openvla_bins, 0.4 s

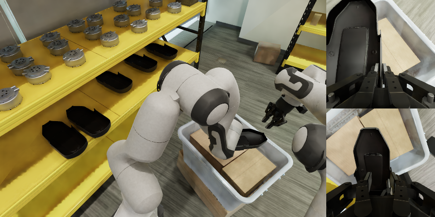R 519 71 1041, -34 70 63, 7 68 -73, 35. L 358 212 1099, 56 53 64, 8 73 -68, 7. Camera 959, -1 -70 -72

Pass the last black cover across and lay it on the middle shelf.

128 128 127 128 128 128 108 128 128 128 128 128 128 0
